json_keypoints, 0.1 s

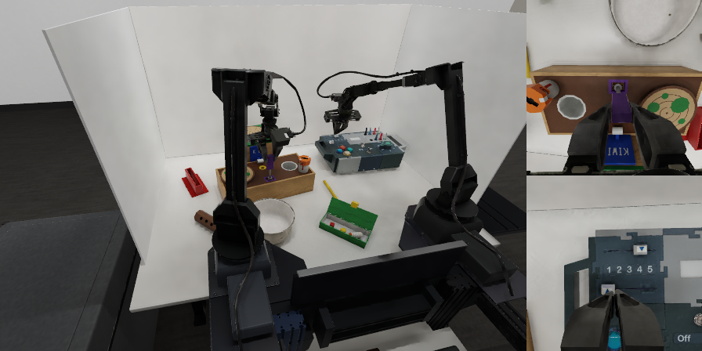R 539 -213 146, 33 0 -94, -5 -100 -2, 0. L 344 137 180, -6 -2 -100, -13 99 -1, 23. Camera -402 323 664, 79 -17 -59, -21 -98 0
{"right": {"points": [499.2, -212.8, 258.8, 539.5, -203.1, 145.7, 538.4, -223.0, 145.4]}, "left": {"points": [350.7, 139.7, 299.4, 340.8, 158.4, 179.3, 346.5, 115.5, 179.9]}}

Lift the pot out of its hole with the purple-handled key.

{"right": {"points": [499.3, -212.8, 258.5, 539.5, -203.0, 145.4, 538.4, -223.0, 145.1]}, "left": {"points": [350.1, 139.0, 290.7, 341.3, 146.3, 170.8, 343.9, 126.5, 171.1]}}
